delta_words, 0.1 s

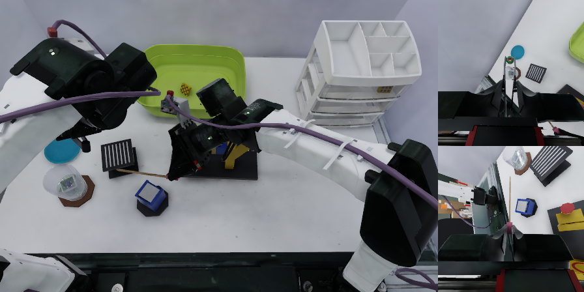R -87 535 233, -84 50 -21, 22 66 72, 13. L -275 420 280, -70 55 46, 71 42 57, 33. Camera 704, 2 87 49, 100 -3 0

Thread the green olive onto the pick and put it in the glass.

R left 21 up 22 away 4 tipaway 2 ccw 1 tipleft 5 close 13 L right 3 up 16 near 20 tipnear 4 cw 12 tipleft 9 close 33
